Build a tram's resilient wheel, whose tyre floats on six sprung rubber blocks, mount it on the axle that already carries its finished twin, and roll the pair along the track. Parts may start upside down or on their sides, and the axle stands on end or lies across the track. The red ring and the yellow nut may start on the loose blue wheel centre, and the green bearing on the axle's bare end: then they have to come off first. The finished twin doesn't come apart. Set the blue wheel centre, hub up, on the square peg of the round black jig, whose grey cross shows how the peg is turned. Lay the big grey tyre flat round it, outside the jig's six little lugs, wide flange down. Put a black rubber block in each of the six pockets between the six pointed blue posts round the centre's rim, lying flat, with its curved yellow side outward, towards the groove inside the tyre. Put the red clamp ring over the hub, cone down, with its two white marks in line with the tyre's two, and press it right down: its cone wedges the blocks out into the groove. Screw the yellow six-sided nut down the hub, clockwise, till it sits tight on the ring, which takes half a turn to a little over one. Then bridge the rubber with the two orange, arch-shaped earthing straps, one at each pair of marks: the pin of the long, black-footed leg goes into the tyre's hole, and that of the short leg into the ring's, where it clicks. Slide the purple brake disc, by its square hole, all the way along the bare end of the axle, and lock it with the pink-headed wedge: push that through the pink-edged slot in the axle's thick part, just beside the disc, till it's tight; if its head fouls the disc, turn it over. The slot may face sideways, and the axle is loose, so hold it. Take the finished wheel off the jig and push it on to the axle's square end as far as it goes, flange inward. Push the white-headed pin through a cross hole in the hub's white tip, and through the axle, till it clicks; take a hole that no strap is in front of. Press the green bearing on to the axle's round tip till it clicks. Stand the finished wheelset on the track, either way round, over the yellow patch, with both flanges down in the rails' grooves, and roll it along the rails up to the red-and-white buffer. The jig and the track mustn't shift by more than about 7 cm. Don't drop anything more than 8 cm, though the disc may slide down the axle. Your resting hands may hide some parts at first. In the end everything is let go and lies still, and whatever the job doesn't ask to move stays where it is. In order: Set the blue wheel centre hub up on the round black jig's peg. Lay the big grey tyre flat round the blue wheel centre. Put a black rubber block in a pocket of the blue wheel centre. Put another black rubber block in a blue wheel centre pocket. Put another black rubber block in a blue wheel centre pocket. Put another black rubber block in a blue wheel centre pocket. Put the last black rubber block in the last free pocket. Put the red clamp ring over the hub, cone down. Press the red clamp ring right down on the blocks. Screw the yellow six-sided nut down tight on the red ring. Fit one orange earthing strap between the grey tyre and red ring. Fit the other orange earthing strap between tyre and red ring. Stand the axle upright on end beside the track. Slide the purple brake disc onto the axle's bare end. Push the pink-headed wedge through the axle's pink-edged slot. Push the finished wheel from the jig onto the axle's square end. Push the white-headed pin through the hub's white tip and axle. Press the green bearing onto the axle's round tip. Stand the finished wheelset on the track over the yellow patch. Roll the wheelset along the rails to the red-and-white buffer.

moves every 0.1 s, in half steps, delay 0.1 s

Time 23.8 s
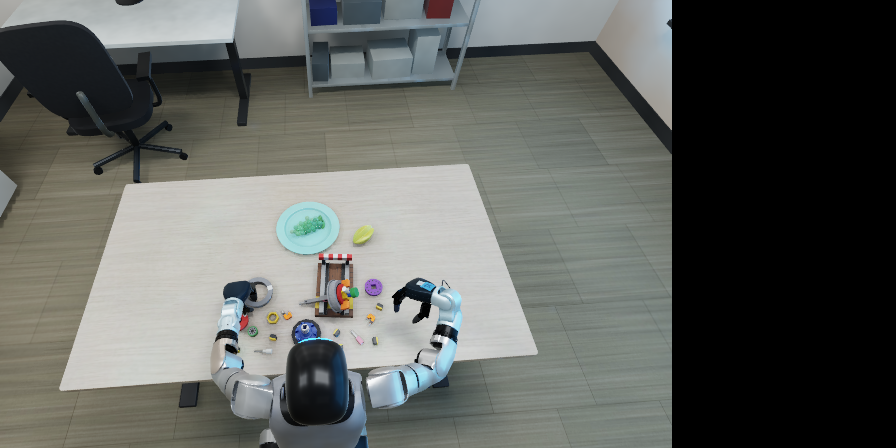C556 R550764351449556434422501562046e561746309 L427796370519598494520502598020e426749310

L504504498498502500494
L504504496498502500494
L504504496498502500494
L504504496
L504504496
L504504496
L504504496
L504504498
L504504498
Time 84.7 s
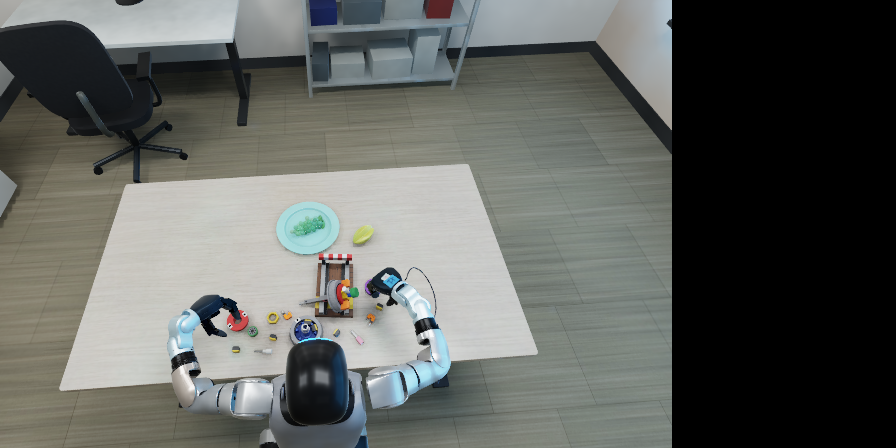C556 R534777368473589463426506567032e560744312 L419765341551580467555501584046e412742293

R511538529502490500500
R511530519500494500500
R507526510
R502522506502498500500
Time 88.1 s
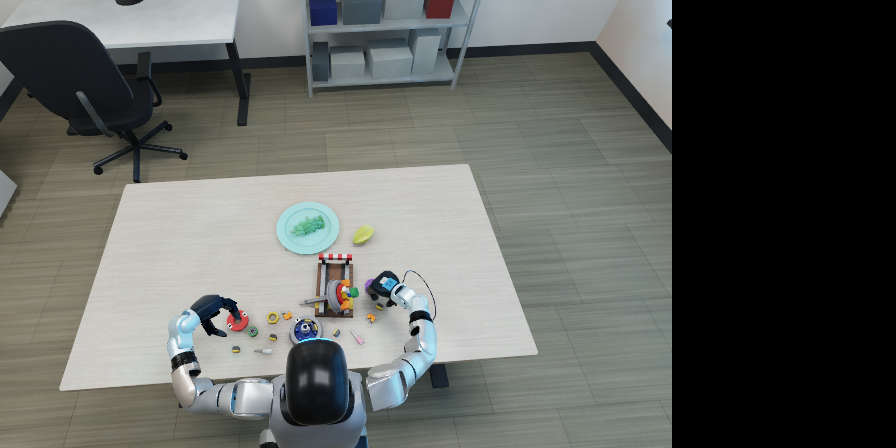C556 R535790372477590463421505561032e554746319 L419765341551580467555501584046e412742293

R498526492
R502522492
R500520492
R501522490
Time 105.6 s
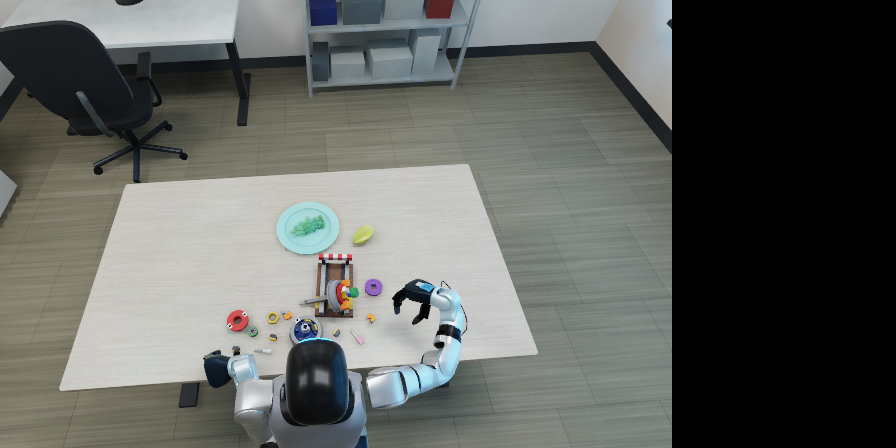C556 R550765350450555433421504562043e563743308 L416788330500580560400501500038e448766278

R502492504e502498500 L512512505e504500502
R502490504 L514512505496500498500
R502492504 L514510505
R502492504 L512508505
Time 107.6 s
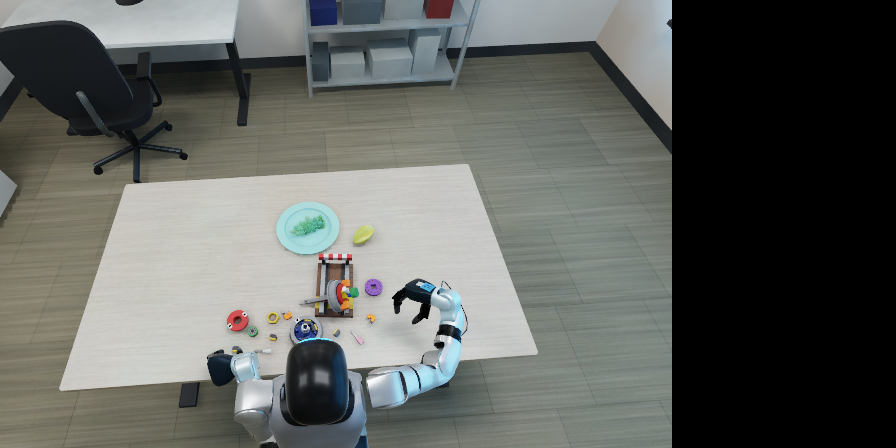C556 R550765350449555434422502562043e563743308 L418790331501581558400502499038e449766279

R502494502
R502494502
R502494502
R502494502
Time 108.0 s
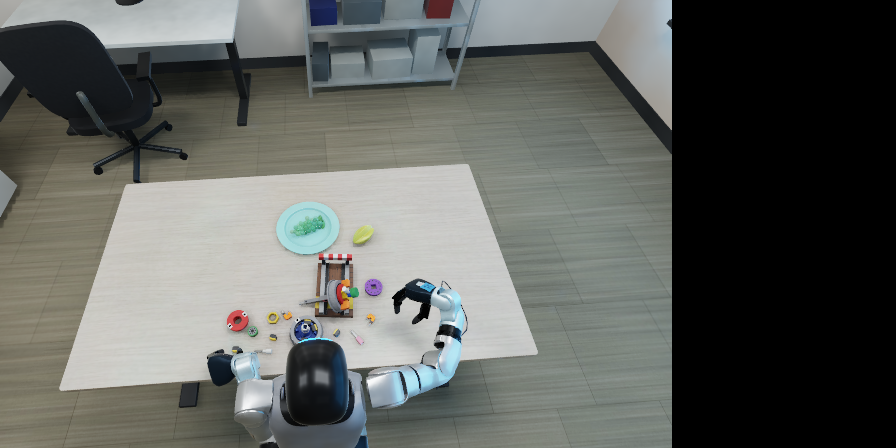C556 R550765350449555434422502562043e563743308 L418790331501581558400502499038e449766279

R502496502
hold
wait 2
Re500500502 Le498500496
L502502502
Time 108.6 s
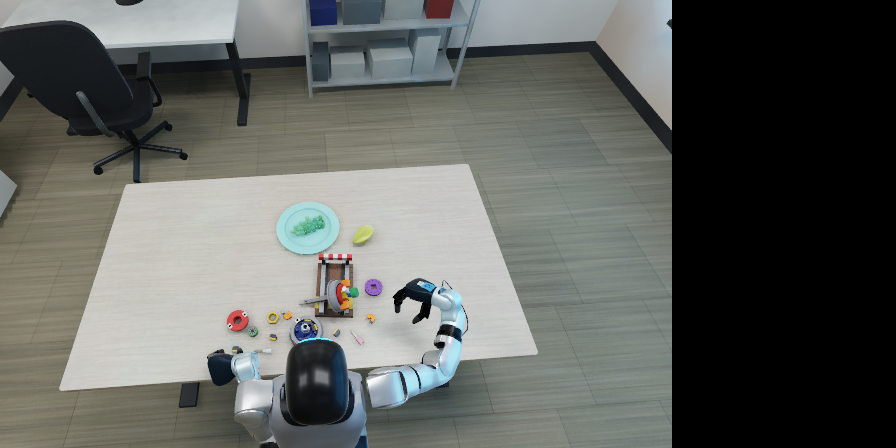C556 R550764350448555435422501563043e564743308 L418790331500581558400501499038e449766279

L506506506
L503516510
L503522512
L501524510
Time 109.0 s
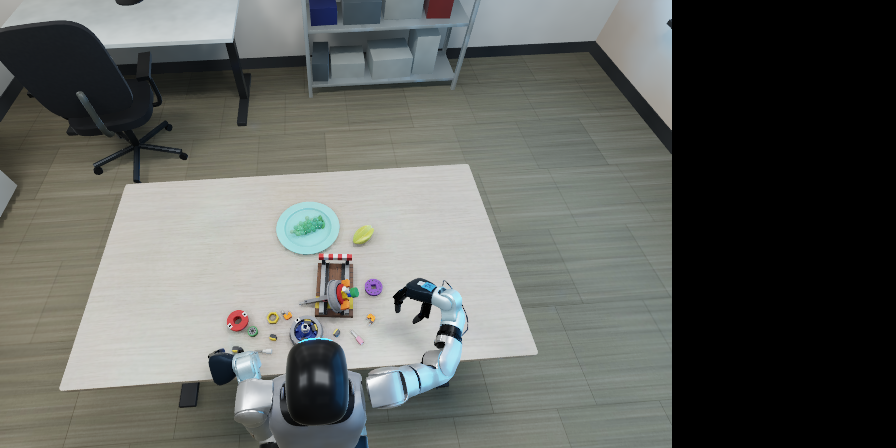C556 R550764350448555435422501563043e564743308 L418791332500581558400501499038e449766279

L500516506
L500514506
L500514506
L500516508
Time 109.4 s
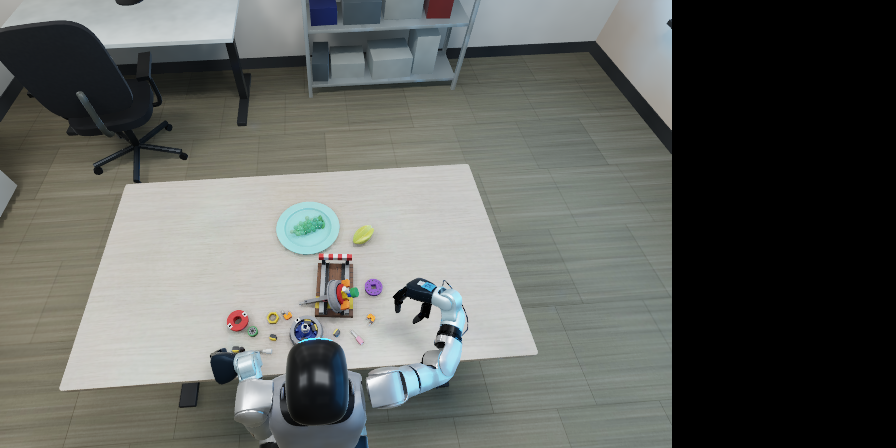C556 R550764351448556435422501563043e564743308 L419794333501581558400501499038e449766280

L500516508
L500514508
L500508504
L500504502
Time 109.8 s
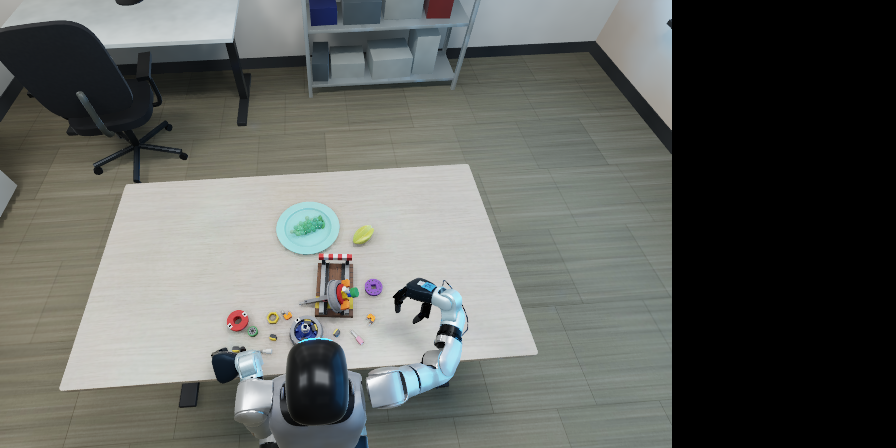C556 R550764351448556435422501563043e564743308 L419796334500581558400501499038e449766280

hold
hold
L500502500500500500473
L500502502500500500473
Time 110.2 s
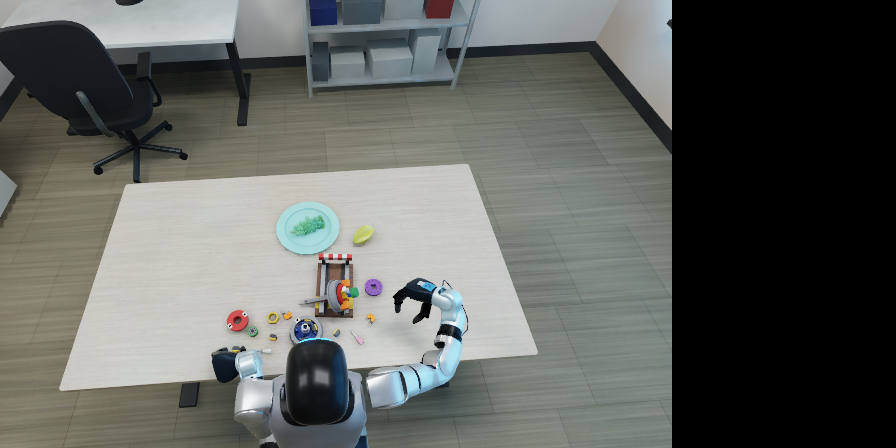C556 R550764351448556435422501563043e564743308 L419796334500581558400501499034e449766280

L500502500500500500481
L500502500500500500493
L500500500500500500494
L500502500500500500494
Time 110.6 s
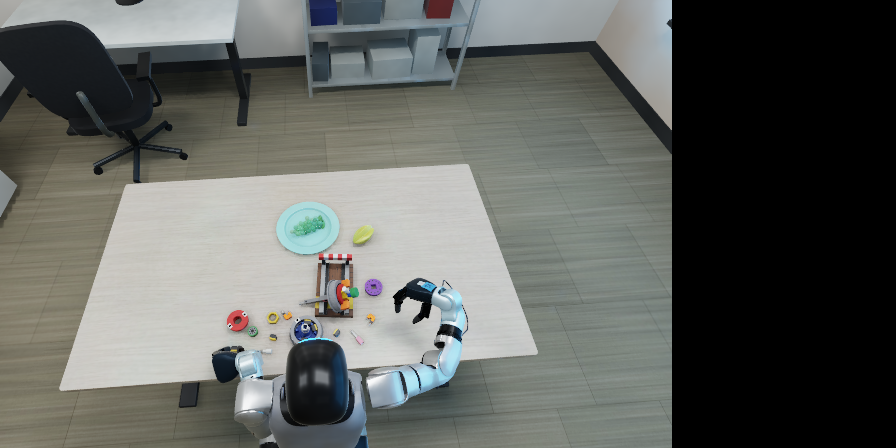C556 R550764351448555435422501563043e564743308 L419797334500581558400501499019e449766280

hold
hold
hold
hold
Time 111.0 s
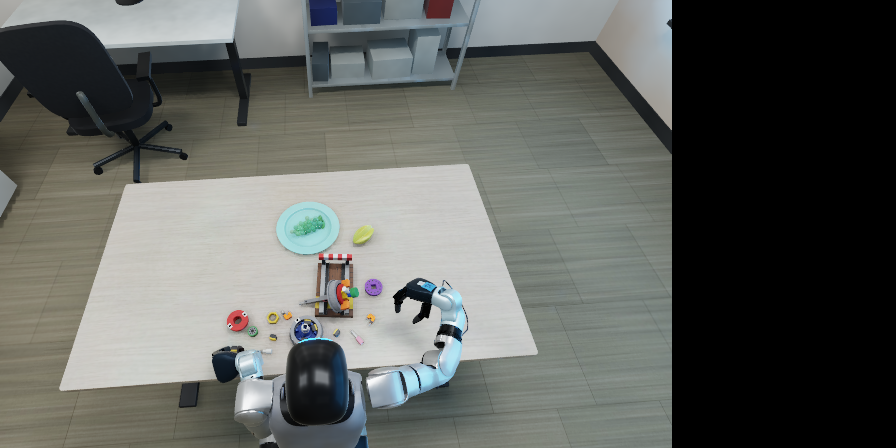C556 R550764351448555435422501563043e564743308 L419797334500581559400501499019e449766280

L500482498
L500464498
L492452500500508500490
L482454501502514500490
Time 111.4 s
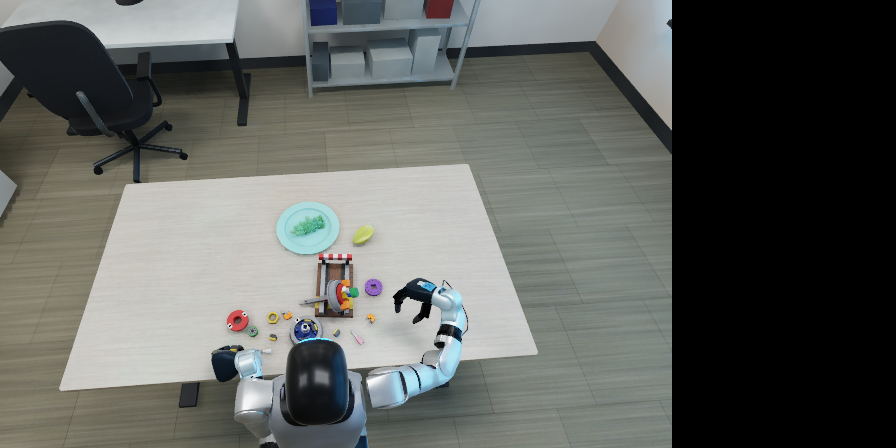C556 R550764351448555435422501563043e564743308 L419793334501582558400501500019e448766280

L482464501502528498490
L486474503500536496490
L506478508500542496490
L525478513502544496490
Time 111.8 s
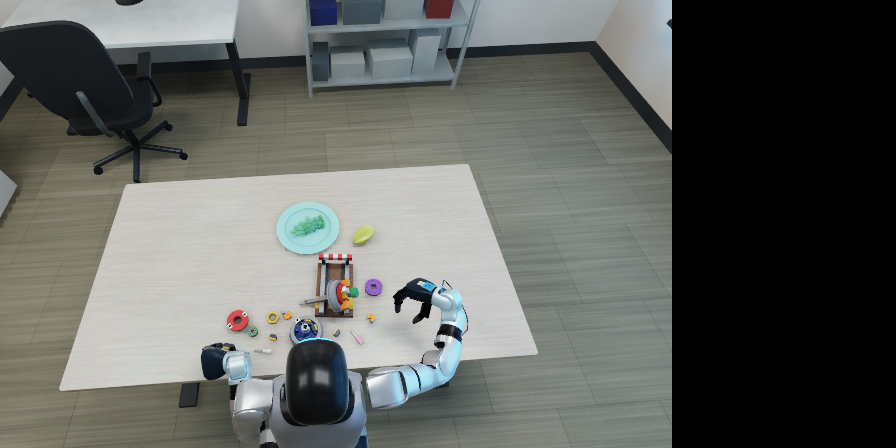C556 R550764351448555435422501563043e564743308 L415787334509582557401500517019e439764278

L545476514502544496490
L557474519502546496490
L569476520502544496490
L575480516500542498490
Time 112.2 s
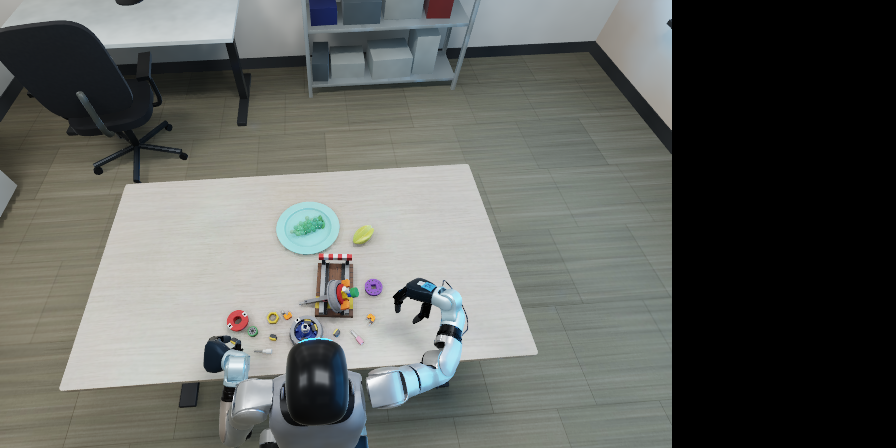C556 R550764351448556435422501563043e564743308 L422783336526581553410501543019e433761276

L558486511500530498490
L557486513500528500490
L565486513500530500490
L561486513500528500490
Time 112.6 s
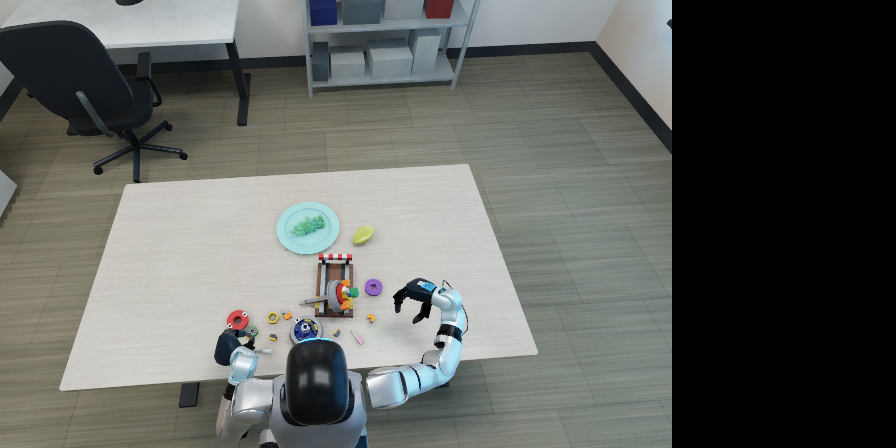C556 R550764351448556435422501563043e564743308 L434781338537581546420502560019e431761278

L564490509500528502490
L569492512500530502490
L565492511500528500490
L570496510500530500490
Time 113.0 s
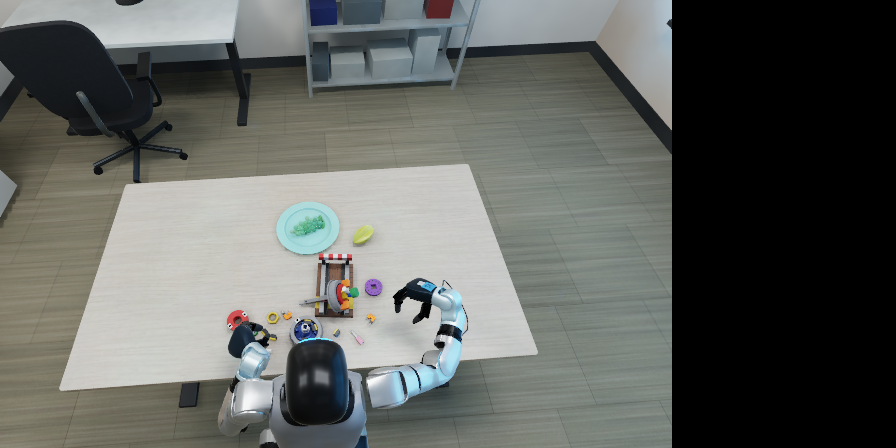C556 R550764351448556435422501563043e564743308 L445779340544581540432501574019e431761283

L572500508498532500490
L564500507498528500490
L556504505496526500490
L548506502496524500490
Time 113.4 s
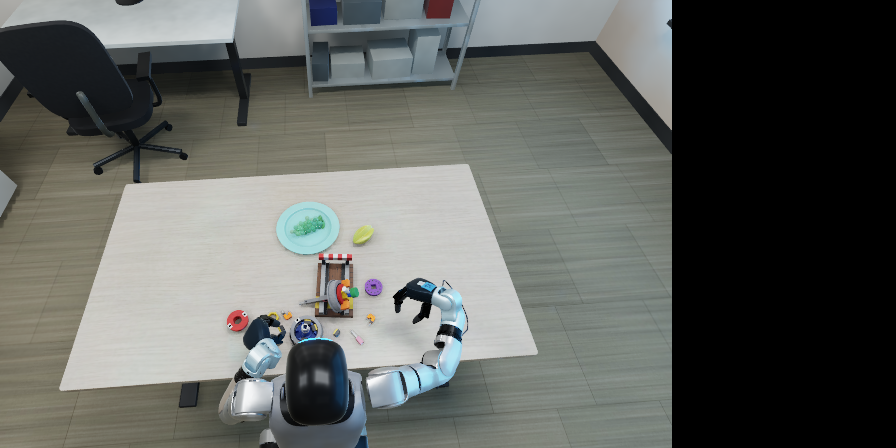C556 R550764351448556435422501563044e564743308 L457778342551580531447500585019e431761289

L542506504498522500490
L536504504500518500490
L524502503500512500490
L514506503500508500490e487490513
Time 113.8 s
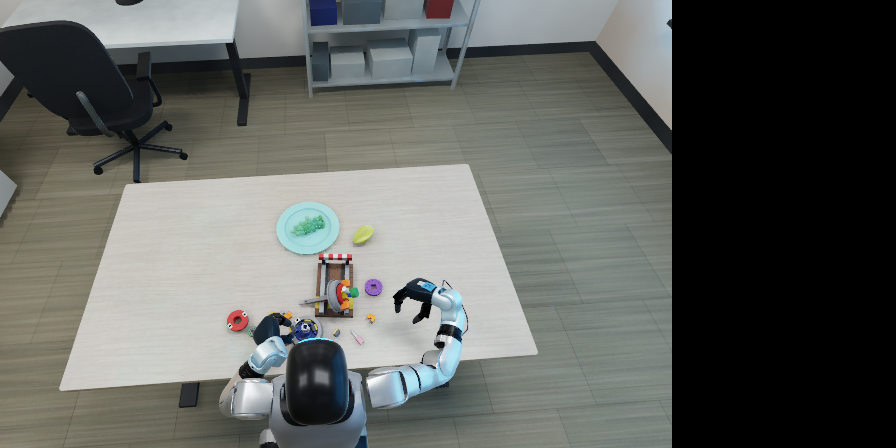C556 R550764351448556435422501563044e564743308 L464779342554581523459501591019e431760293

L510510505e483488511
L510512505500504498490
L512512505500504496490
L510510505502506498490
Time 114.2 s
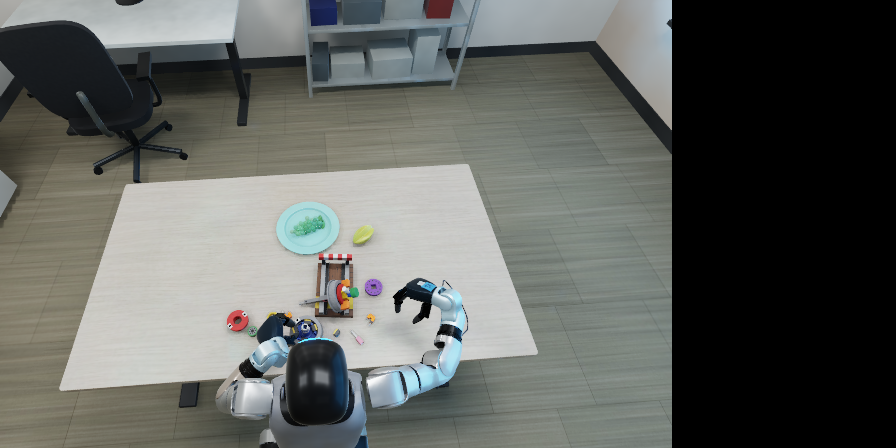C556 R550764351448556435422501563044e564743308 L466781342554581521462502593019e429759295

L510510507
L506506508
L500500508
L498496508
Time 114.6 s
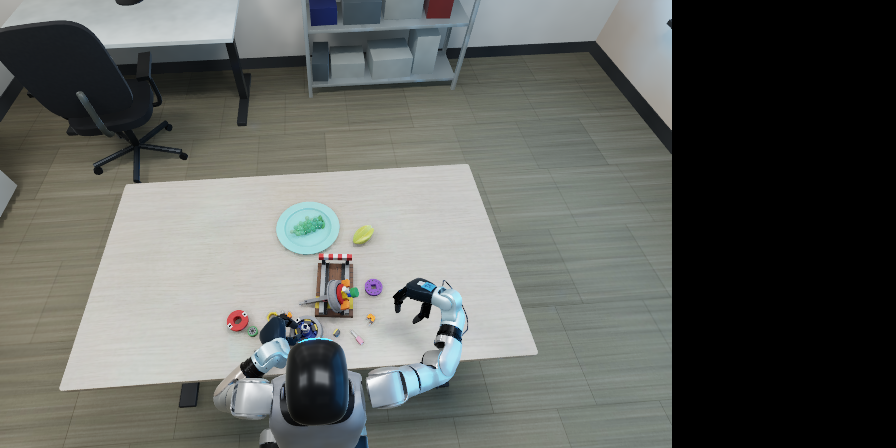C556 R550764351448556435422501563044e564743308 L468784342555581519465502594019e428758295

L498494508
L498494508
L498494508
L498494508
L498494508
L498494508
L496496506
L496496506
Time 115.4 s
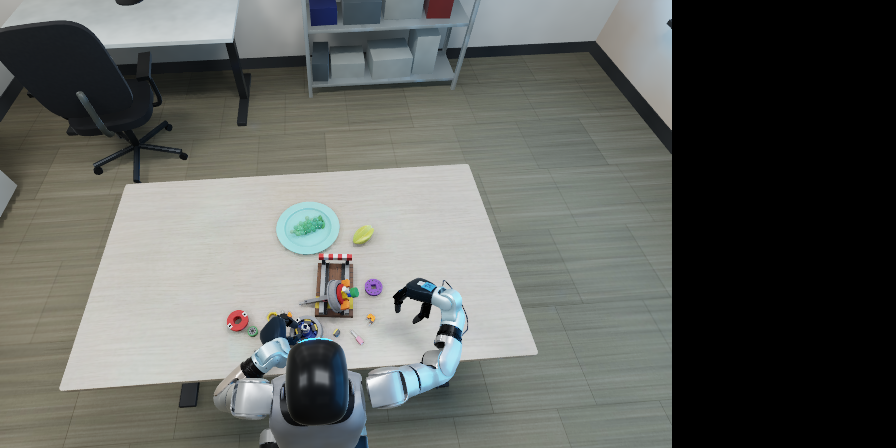C556 R550764351448556435422501563044e564743308 L468784342556581519465502594019e428758296

L496496506
L496496506
L496496506
L496496506
L496496504
L498498504
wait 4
L498502498508500502490
L496504496518498507490
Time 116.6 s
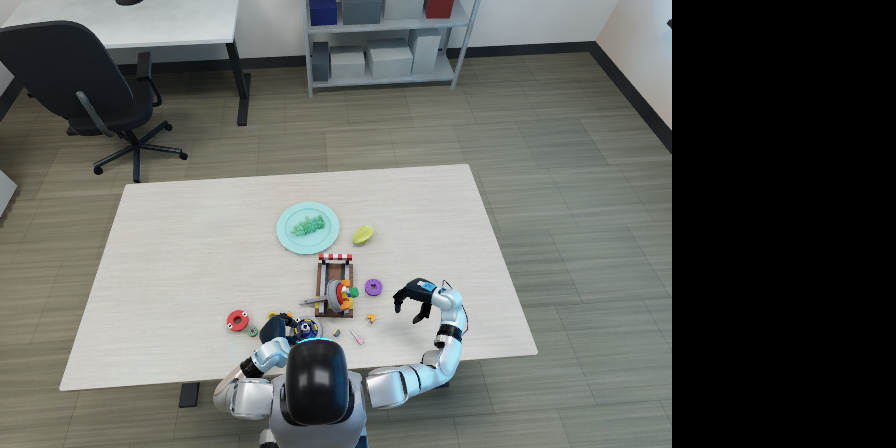C556 R550764351448556435422501563044e564743308 L468783343555581521465501593019e428758295

L498508492522496507490
L503508490524496507490
L502506494516498505490
L500502496508500504490
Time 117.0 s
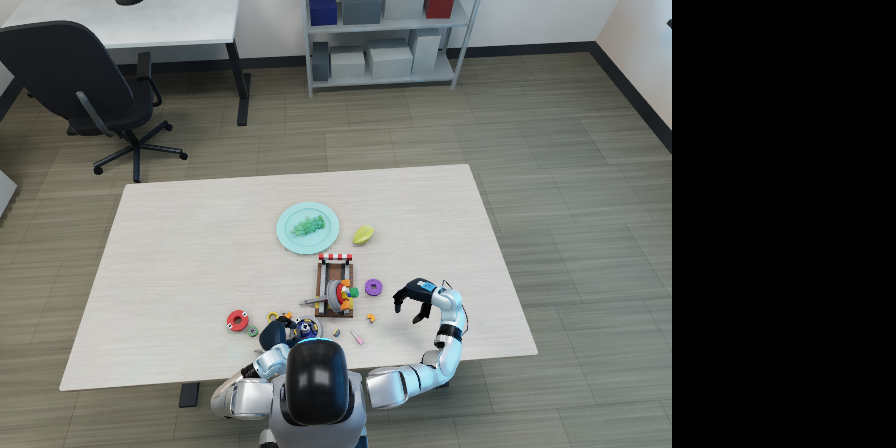C556 R550764351448556435422501563044e564743308 L467785341552580531463488592019e427758292

L500508498
L500514496
L500516496e509508484
L500510496e509508484
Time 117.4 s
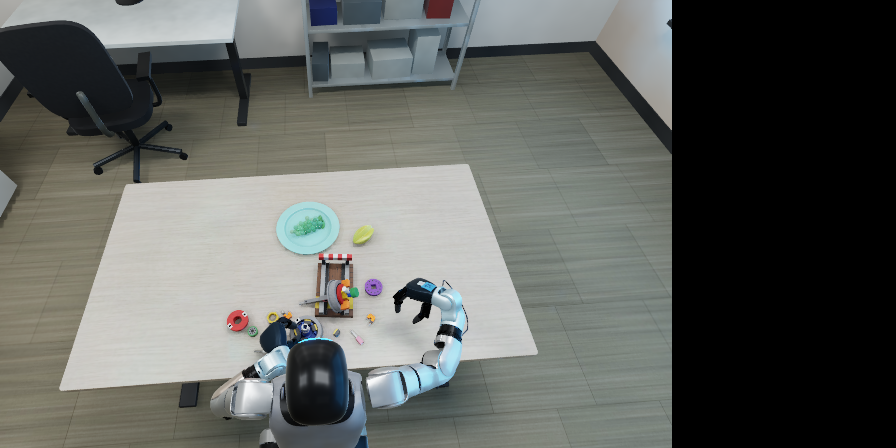C556 R550764351448556435422501563044e564743308 L467786341551580533463485592019e427758292

L500504498
L500500496
L503502490
L503502490
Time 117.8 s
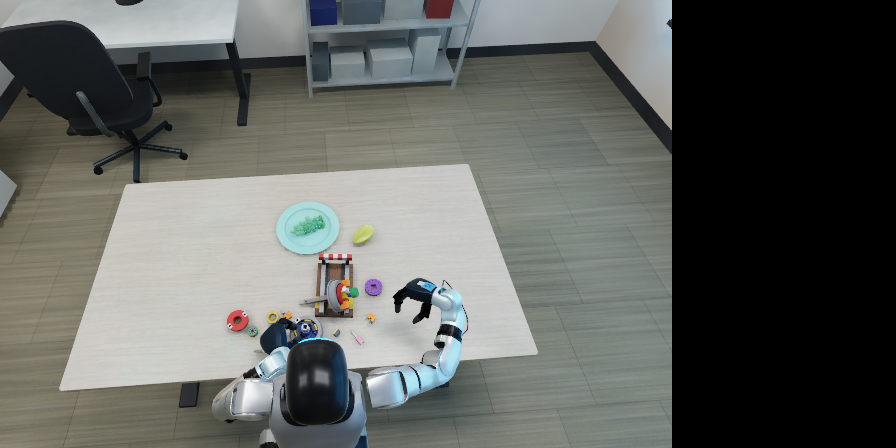C556 R550764351448556435422501563044e564743308 L467787341550580533463485592019e428759290

L504500494
L504504498486500493490
L502508502475500489490
L502506500477500489490
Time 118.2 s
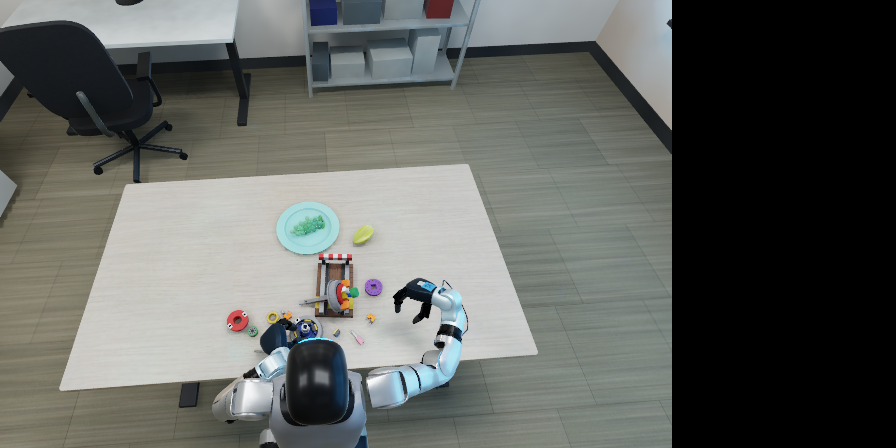C556 R550764351448556435422501563044e564743308 L467787341551580530463489592019e429759290

L500506498486500495490
L500504496
L502502496
L502502496
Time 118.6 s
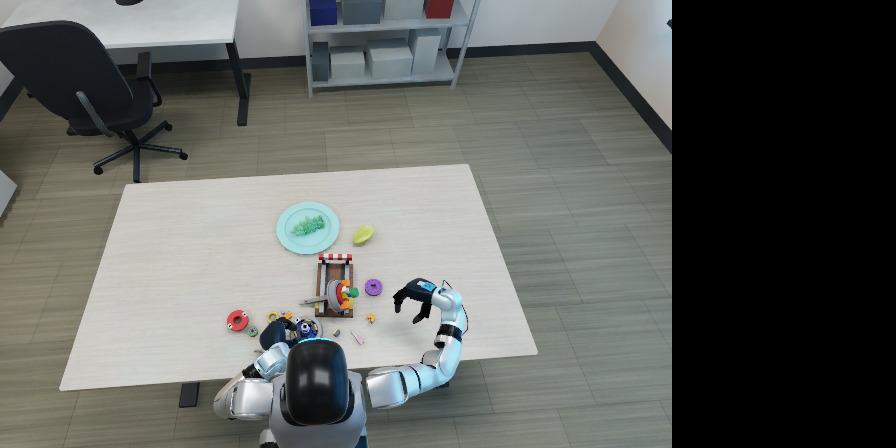C556 R550764351448556435422501563044e564743308 L467788341554581524462497593019e429759292

L502500496
L502500496
L502500496
L504500498
L504500496
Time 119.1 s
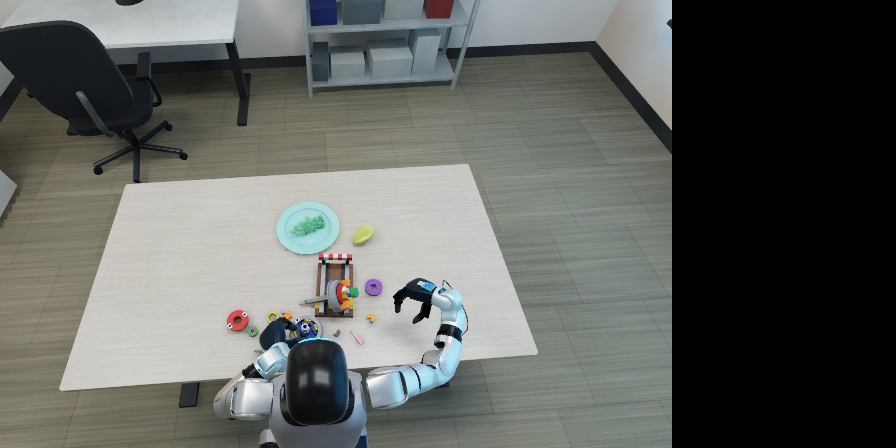C556 R550764351448556435422501563044e564743308 L467788341554581524462497593019e429759292

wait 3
L502500498500500498514
L502500498500500498509
L502500498500500498506
hold
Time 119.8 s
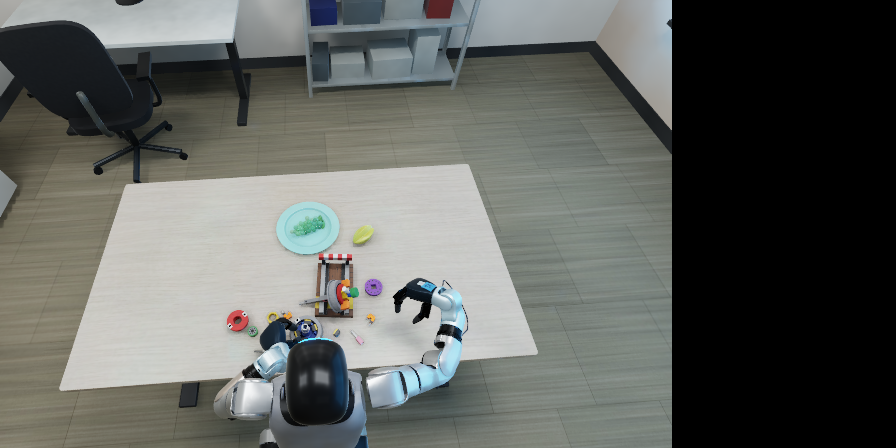C556 R550764351448556435422501563044e564743308 L467788341554581524462498593020e429759291

hold
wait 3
L500502500500500500519
L500502500500500500519
L500502500500500500516
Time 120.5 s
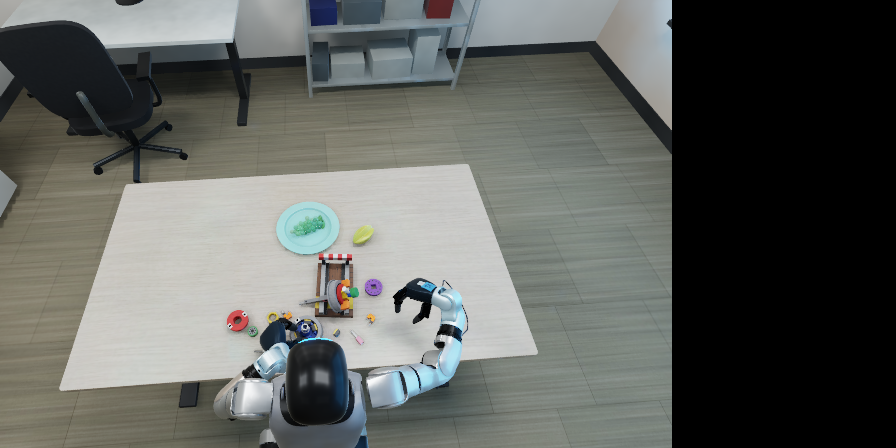C556 R550764351448556435422501563044e564743308 L467788341555580524462498592025e429759291

L498502500500500502512
L498502500500502502509
L498502500500502502507
L500502500500500502506
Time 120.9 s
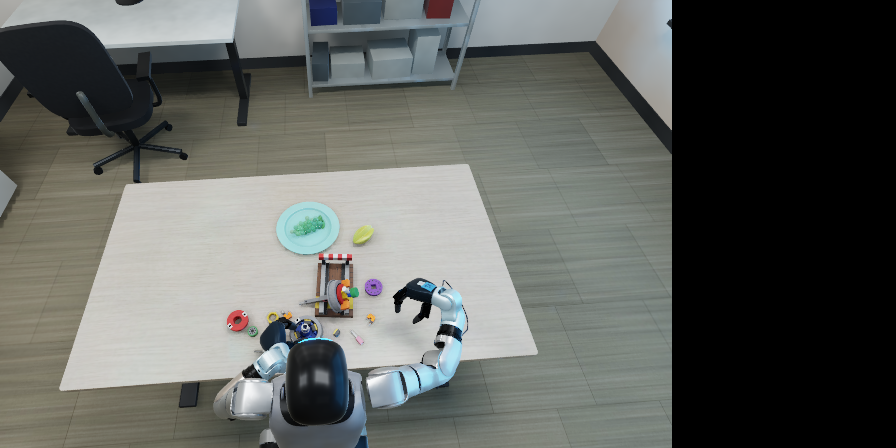C556 R550764351448556435422501563044e564743308 L467788341555580524462498593032e429759291

L500502500500500502506
L498502500500500502506
L492486496500500502506
L484468493500500502506
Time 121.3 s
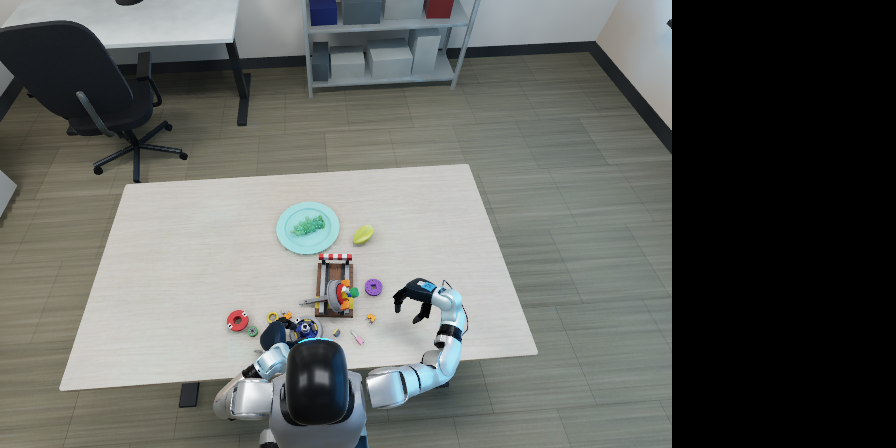C556 R550764351448556435422501563044e564743308 L468787341555580524462498593033e428759291

L482456493502506502505
L482452495504512502505
L498458496510524501500
L514462501514532501500
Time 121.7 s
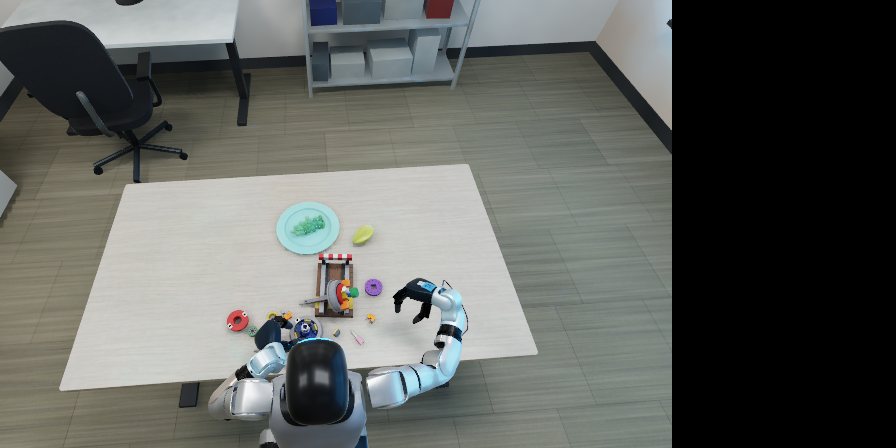C556 R550764351448556435422501563044e564743308 L465781339555580522467496594033e425757292

L536472504516538501500
L552478507516540501500e484472545
L564488509516540501500e499480552
L568498509514540501500
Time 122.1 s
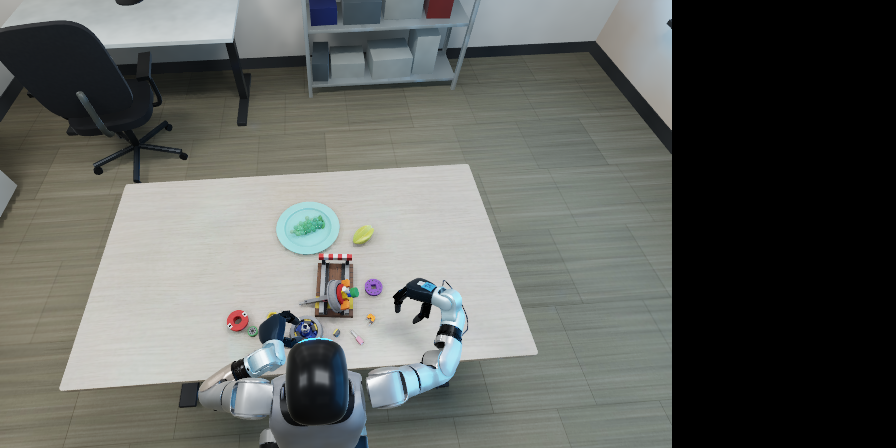C556 R550764351448556435422501563044e564743308 L470775340559579517490486599033e421752297

L566506509509536511500
L560508511507534518500
L552512511505530528500
L541518512502526534500
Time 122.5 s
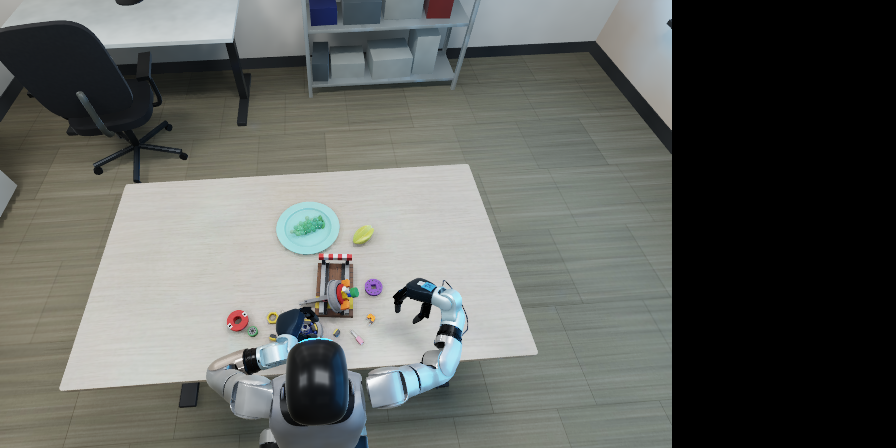C556 R550764351448556435422501563044e564743308 L483775341558581507514481597033e426750308

L537518512500526536500
L533520514500524536500
L531522514500524536500
L529524514502524536500
